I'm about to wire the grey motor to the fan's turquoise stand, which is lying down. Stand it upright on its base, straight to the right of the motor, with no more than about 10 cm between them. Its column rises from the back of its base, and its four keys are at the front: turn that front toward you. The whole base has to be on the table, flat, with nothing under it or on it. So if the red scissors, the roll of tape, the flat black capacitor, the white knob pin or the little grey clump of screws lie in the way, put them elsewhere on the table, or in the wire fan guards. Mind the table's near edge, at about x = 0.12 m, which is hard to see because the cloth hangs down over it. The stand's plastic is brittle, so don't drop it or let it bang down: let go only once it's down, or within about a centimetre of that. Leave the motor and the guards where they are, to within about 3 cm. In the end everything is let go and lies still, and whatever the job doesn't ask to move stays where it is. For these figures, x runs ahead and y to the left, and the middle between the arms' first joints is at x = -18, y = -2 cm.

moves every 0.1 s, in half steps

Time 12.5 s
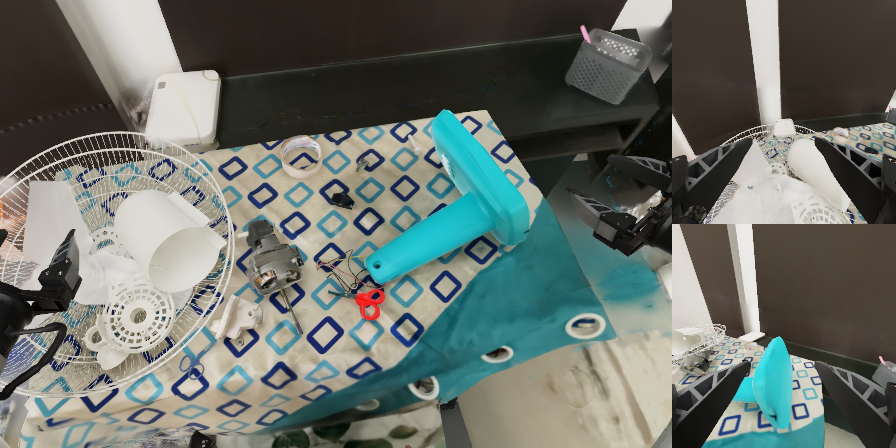C561 R583629339442525577579498561083e585653236 L408630318502527596600501498083e447657206

R508486481495492495500
R519474463491482488500
R515466446481468475500e628426480
R501466434475458466500e663376462
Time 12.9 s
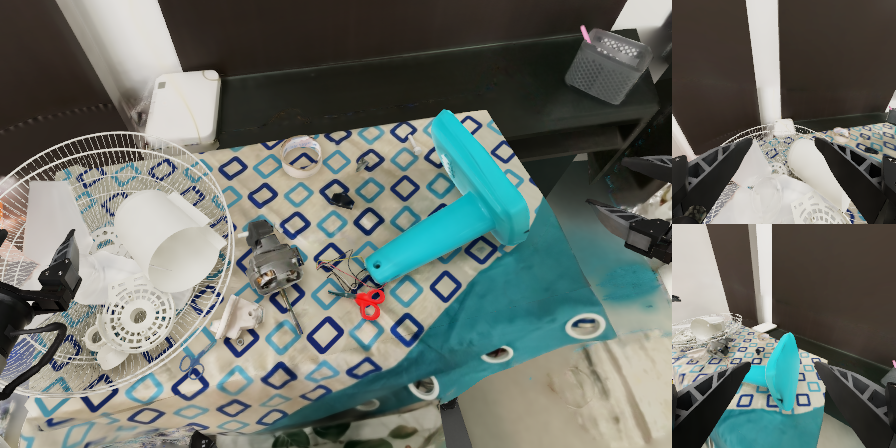C561 R585622331432538563567496574083e600644236 L408630318502527596600501498083e447657206

R457494453471456456500
R419524477471458454500
R387546503476466460500
R379558519481476465500e553410564
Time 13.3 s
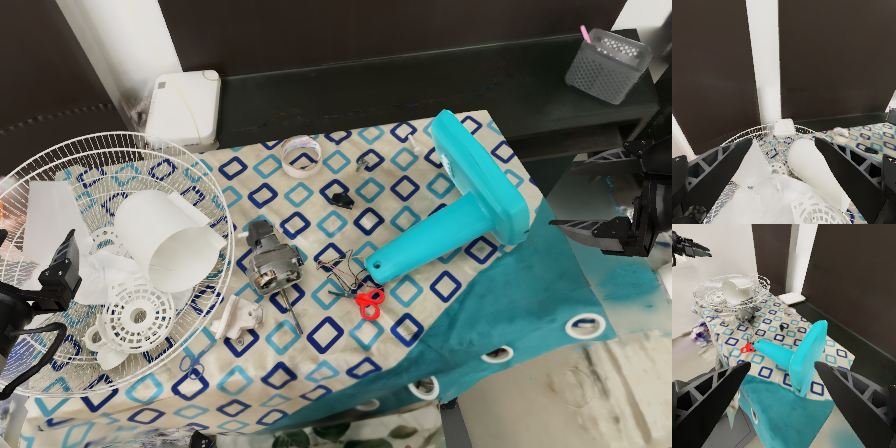C561 R571625328434564539547494588083e619626239 L408630318502527596600501498083e447657206

R378566531484482470500e542408577
R384576533482488471500
R388574540485494476500
R395574546488498479500
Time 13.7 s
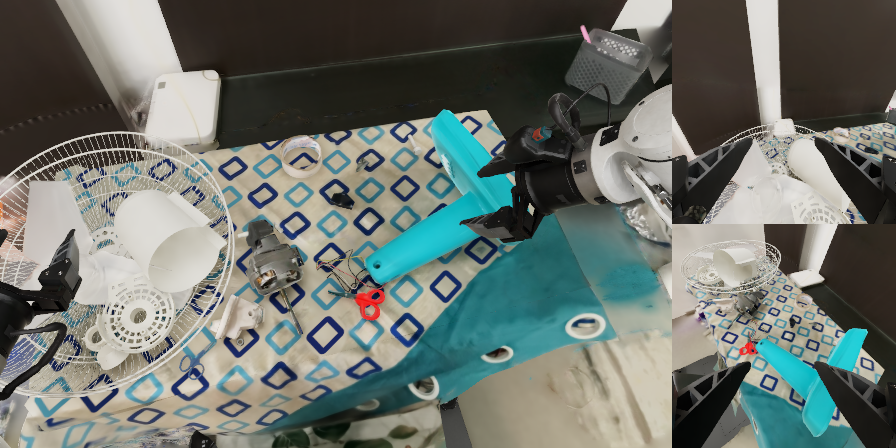C561 R546639336445579526538496592083e623608258 L408630318502527596600501498083e447657206

R394582558489502477500e456442636
R380590569487504475500e435424657
R374608584486508470500e408412676
R370628599484512463500e374414691
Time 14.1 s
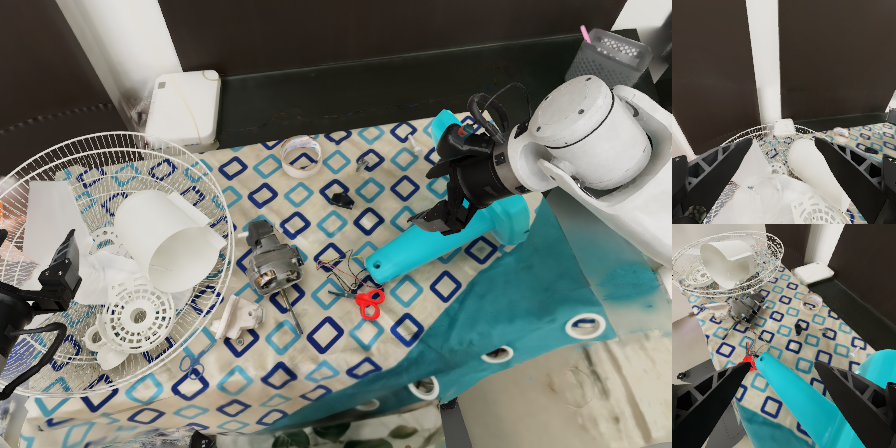C561 R532647341446581522538501593083e619606272 L408630318502527596600501498083e447657206

R375648617486518456500e343424694
R382658631487520450500e313436687
R400660639491520449500e298452663
R421646640496518456500e297470624
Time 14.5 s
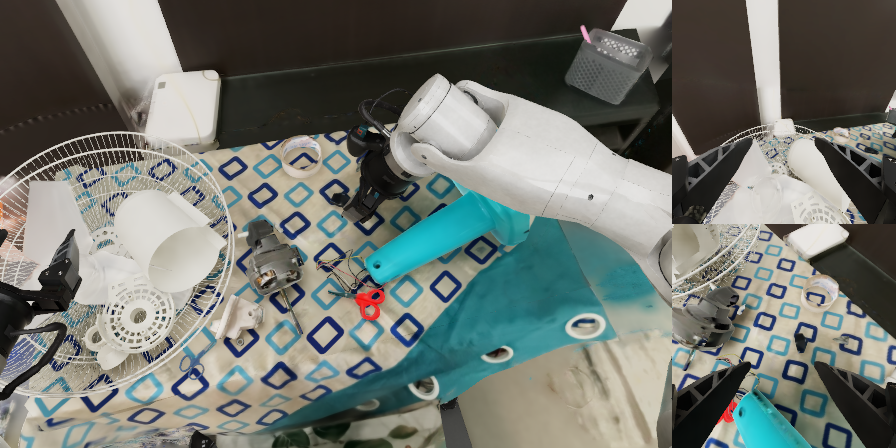C561 R510669355459590515545506589083e595602297 L408630318502527596600501498082e447657206

R456594603502512474500e354488565
R480556559502506492500
R494528525
R498512508
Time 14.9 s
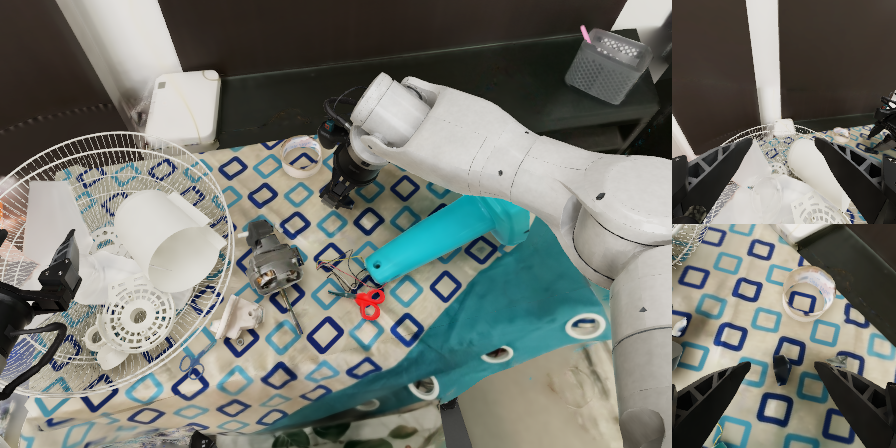C561 R503683370470594517550500587083e574601306 L408630318502527596600501498082e447657206

hold
hold
hold
hold
R503522495500506498469
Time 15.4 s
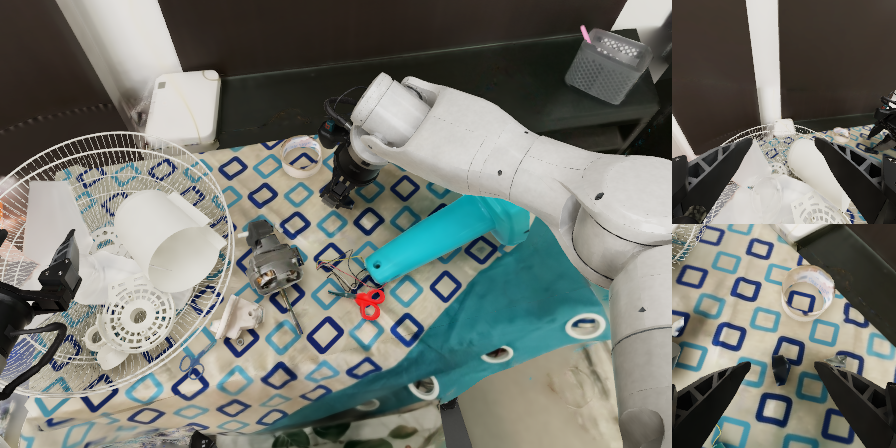C561 R503684370470594518551500586078e574602306 L408630318502527596600501498082e447657206

R508542494500512498469
R503548488498508500480
R499540494
R498520500e491498502
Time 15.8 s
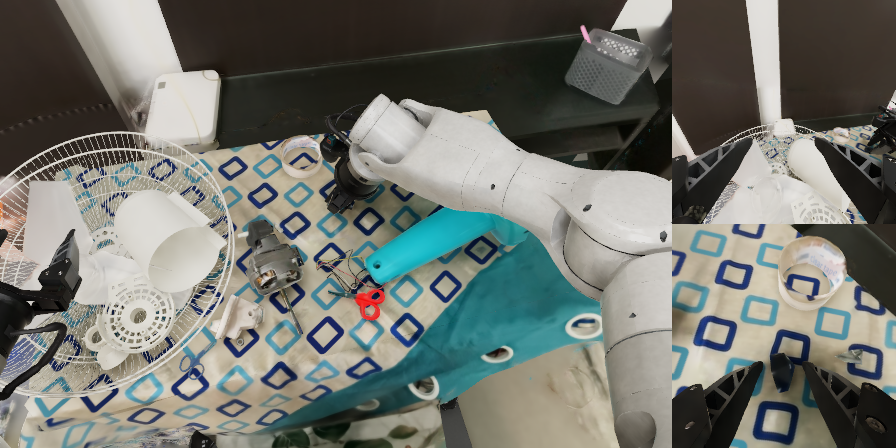C561 R503692369471594519555500584053e573606305 L408630318502527596600501498082e447657206

R502508500e495492503
R501496504
R500498502
hold
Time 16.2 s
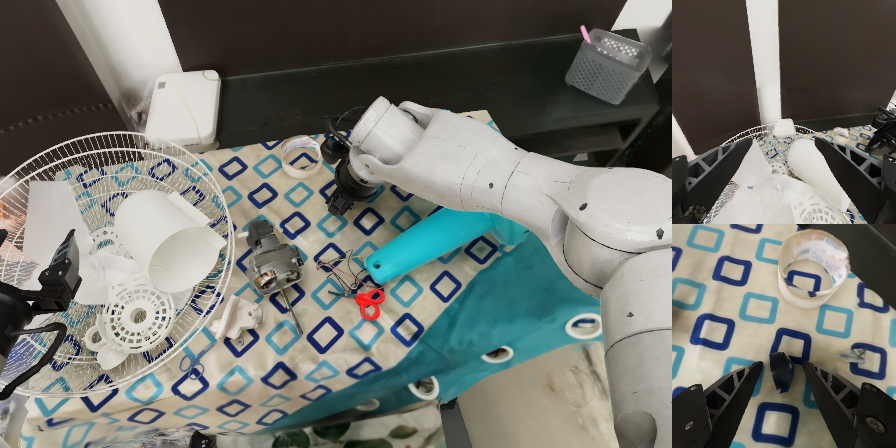C561 R504692369472594519554500584053e573605305 L408630318502527596600501498082e447657206

R500498502500500500460
R500498500500500500460
R500498500500500500460
R500500500498500500474
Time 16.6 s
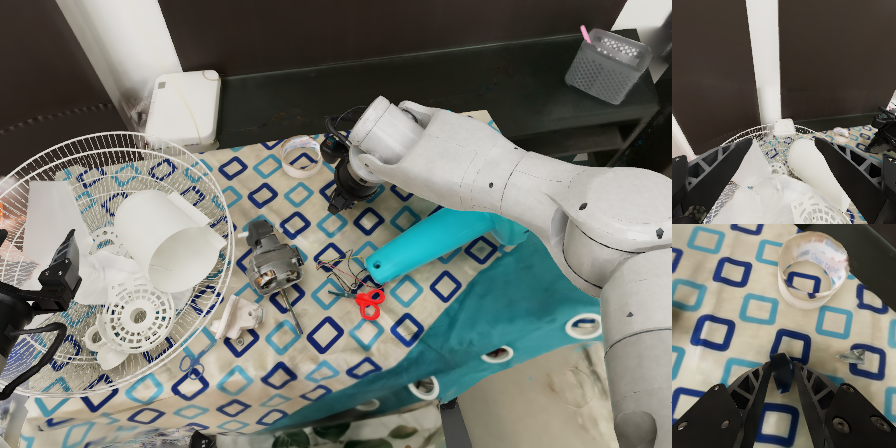C561 R504692369472594519554500584027e572605305 L408630318502527596600501498082e447657206

R502500500498500500474
R500500500500500500474
R488478506
R477454511500502502490
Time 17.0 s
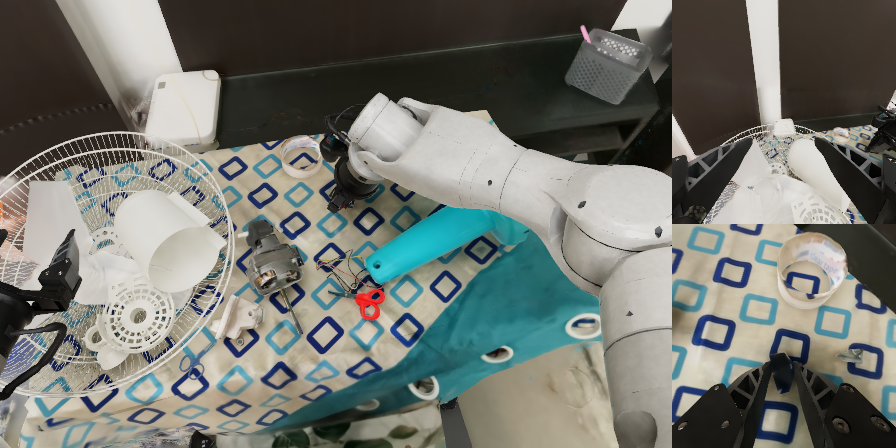C561 R503690369472594518555500584027e570605306 L408630318502527596600501498082e447657206

R434464528
R405494540
R433522526
R484532517
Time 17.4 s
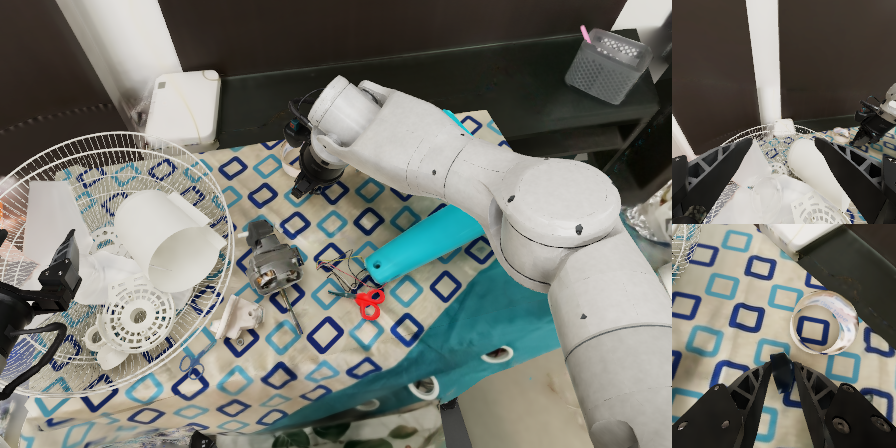C561 R489689375470594519555501584027e555604307 L408630318502527596600501498082e447657206

R509526506500502498516
R500512498500500500516
R500502500500500500514
hold
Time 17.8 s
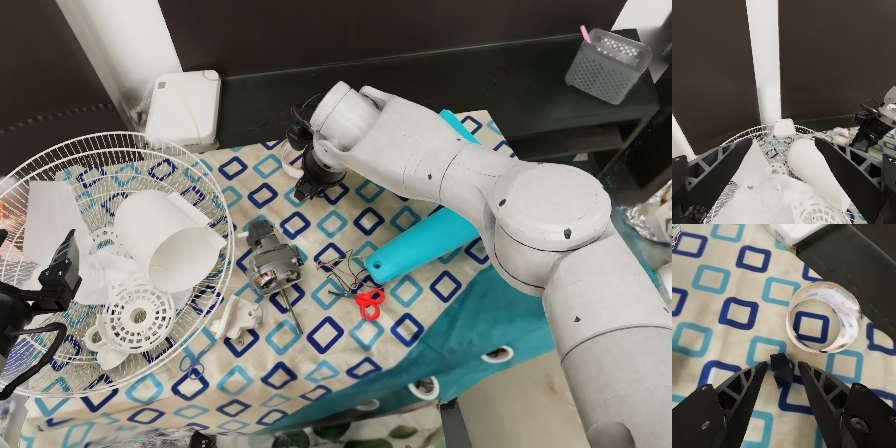C561 R489691375471594519555500583041e554605307 L408630318502527596600501498082e447657206

hold
hold
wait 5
R501478496500500500517
R502456492500502500517
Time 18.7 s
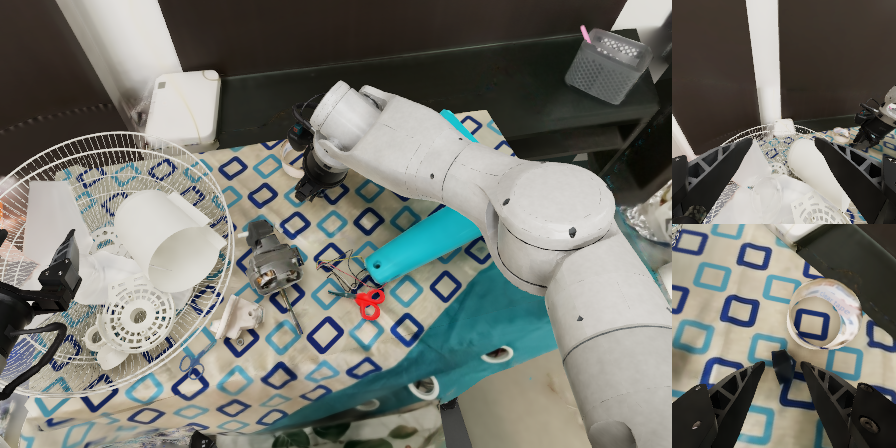C561 R490690374472594519556500583052e557605307 L408630318502527596600501498082e447657206

R516436457502514502510
R531434417502524502500
R540446380497526503500e633508477
R546452363498526502500e620502468
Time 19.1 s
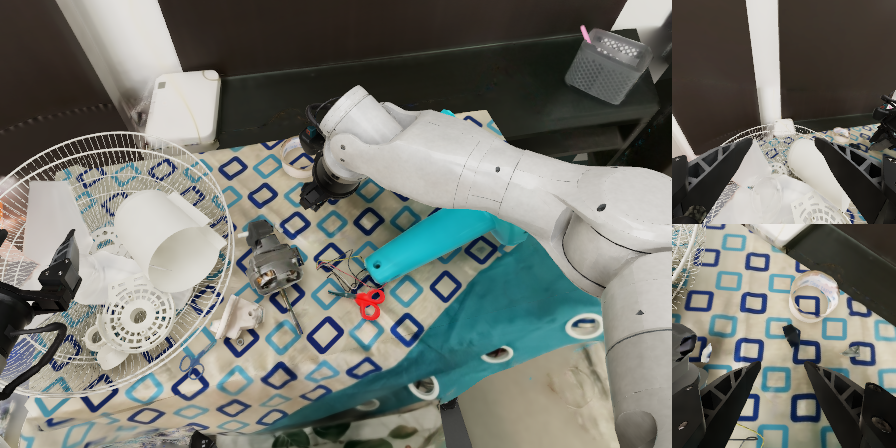C561 R496679361475594524569500573057e575605304 L408630318502527596600501498082e447657206

R557464351500532500500e613498462
R561472344500536500500e604496460
R561486342498540500500e584502458
R554498354498540500500
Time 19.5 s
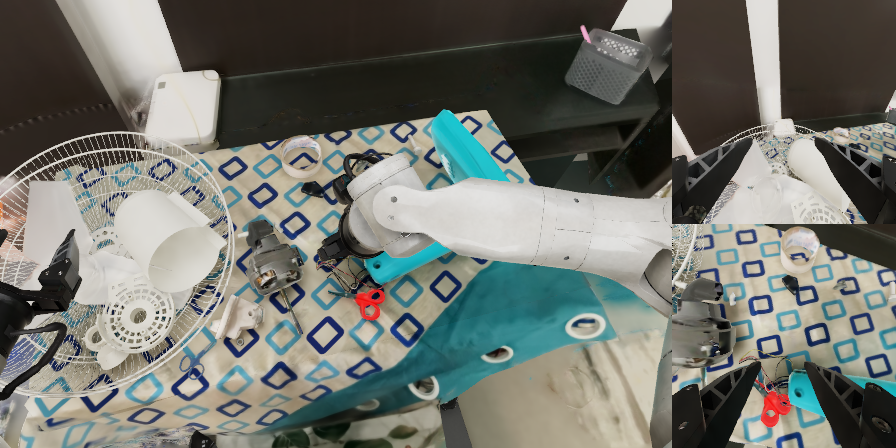C561 R508675333483593531587500550057e593606298 L408630318502527596600501498082e447657206

R548518373498548500500
R545534385496554499500
R529546420496540501500
R514548456498522500500
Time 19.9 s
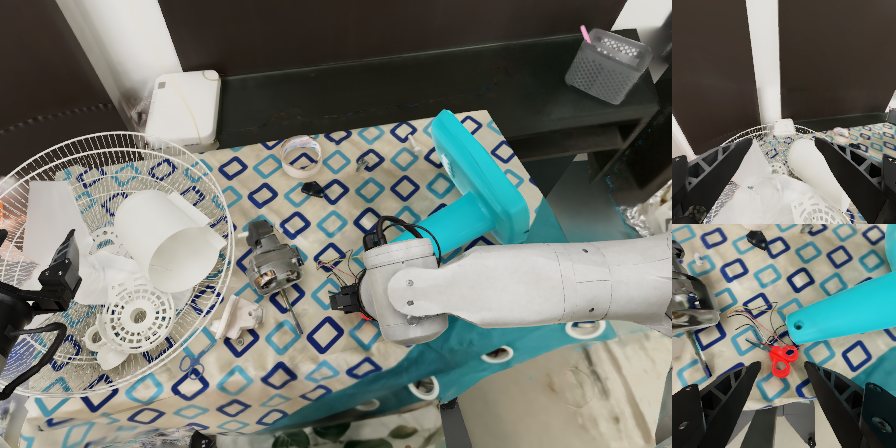C561 R515681315492594534598500520057e597610294 L408630318502527596600501498082e447657206

R508528481498510498500
R504510491e497492505
R502500500e499488506
hold
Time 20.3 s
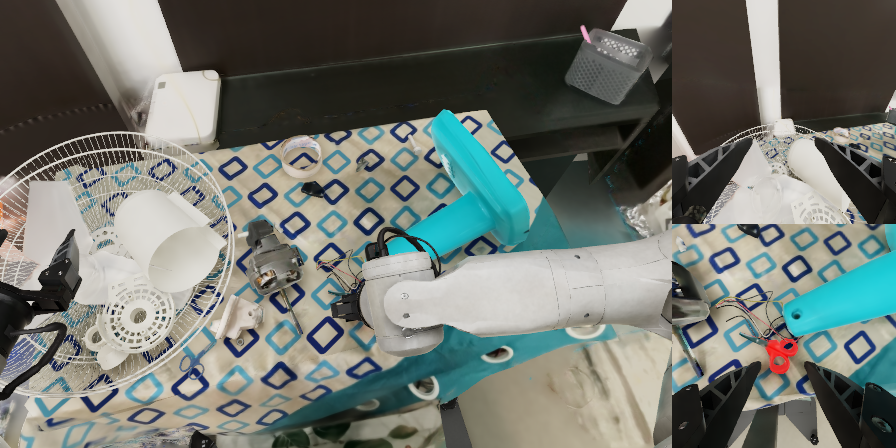C561 R516684314494594534598500518057e596611294 L408630318502527596600501498082e447657206

hold
hold
R494520499
R491540496500502502500
R495546493
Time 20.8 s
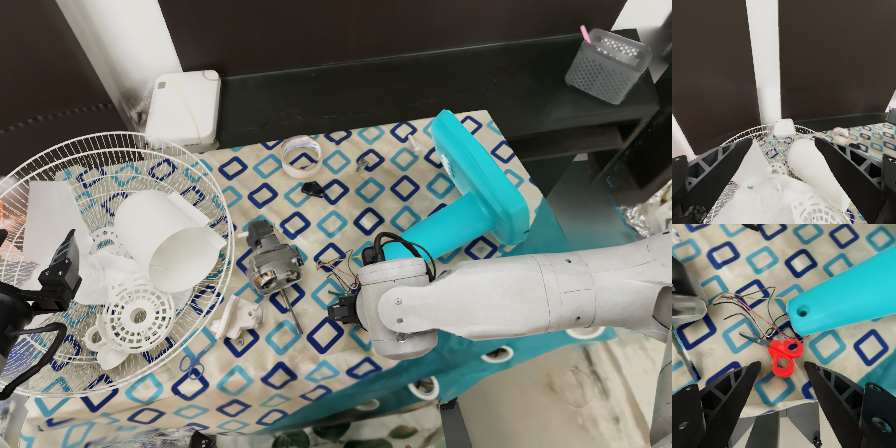C561 R514688313494594534599501517057e595612294 L408630318502527596600501498082e447657206

R503540497
R502522498e495496505
R502508498e497492505
hold
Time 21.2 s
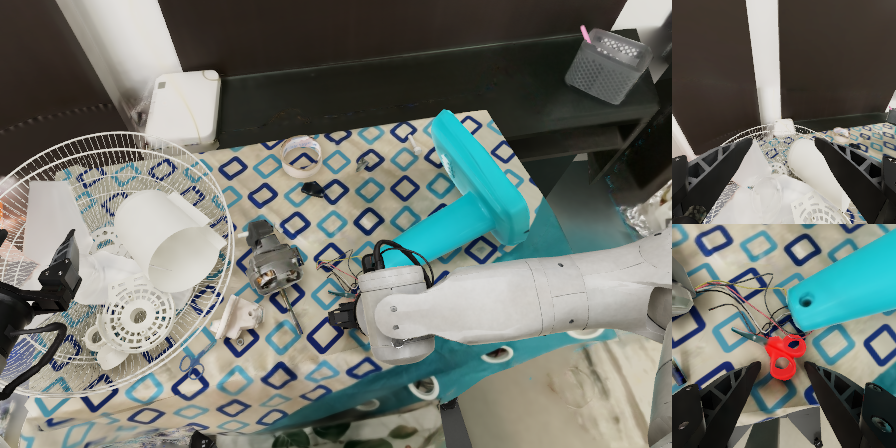C561 R515692313494594534599501517057e594613294 L408630318502527596600501498082e447657206

hold
hold
R500500500500500500460
R500500500500500500460
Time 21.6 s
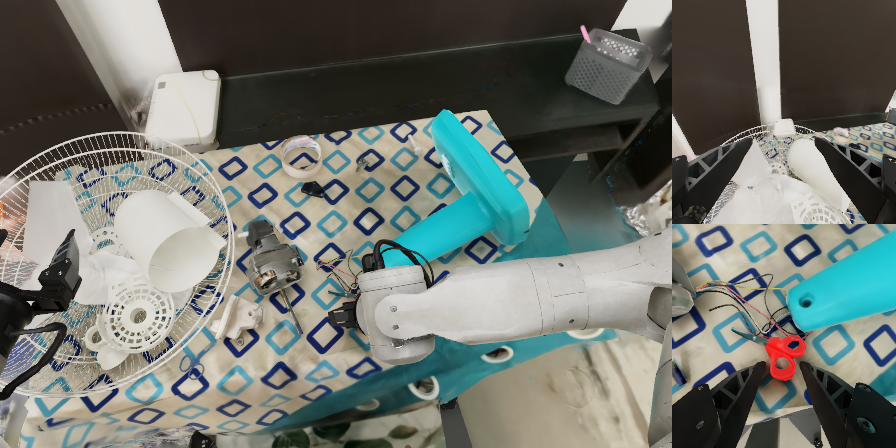C561 R515692313494594534599501517037e594613294 L408630318502527596600501498082e447657206

R500500500500500500460
R500500500500500500473
R500502500500500500488
hold
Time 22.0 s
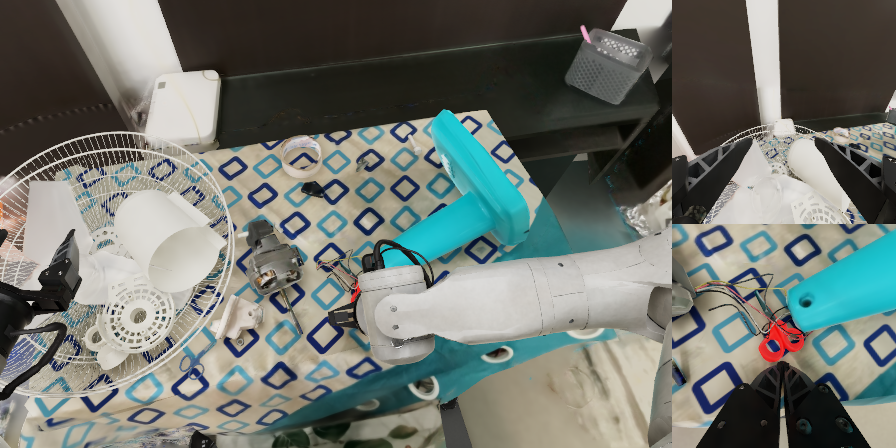C561 R515692313494594534599500517000e595612294 L408630318502527596600501498082e447657206

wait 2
R510496484
R518490467
R549468474506486501500
R572450492510474502500
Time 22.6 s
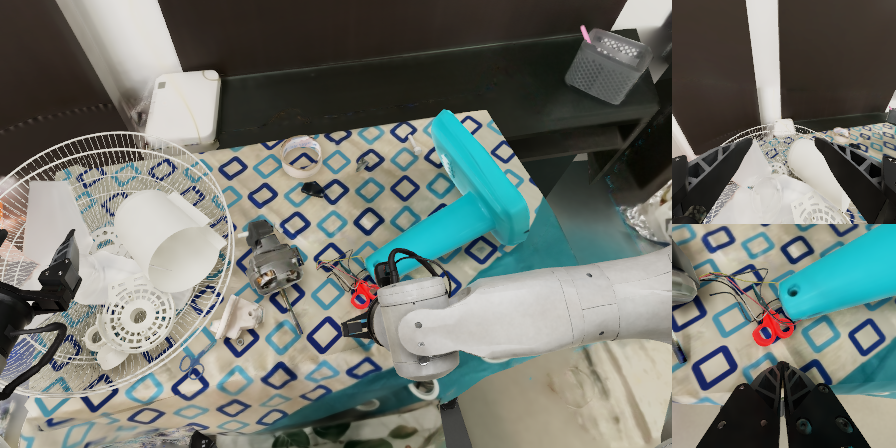C561 R521688309491593535597501523000e602609289 L408630318502527596600501498082e447657206

R603454516510476500500
R620468530510478502500
R635486539508482502500
R636496542508486502500
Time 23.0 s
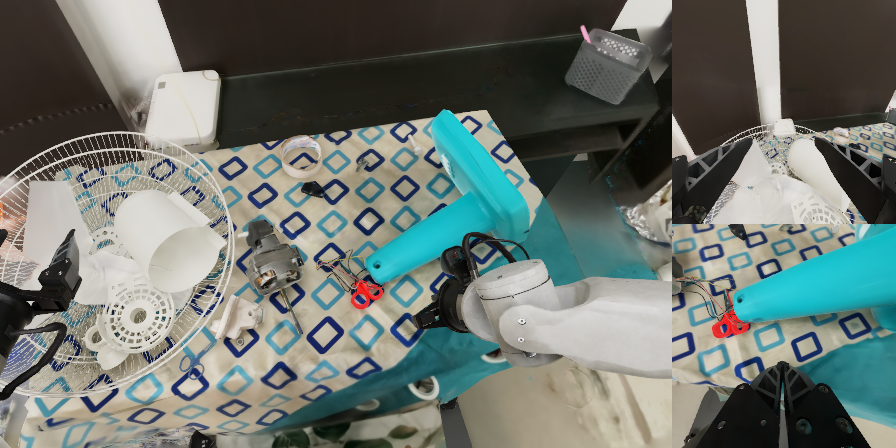C561 R544682316481590539592502540000e623594268 L408630318502527596600501498082e447657206

R638500544506490499500
R640500544506490499500
R637504548506488499500
R638510550506490499500
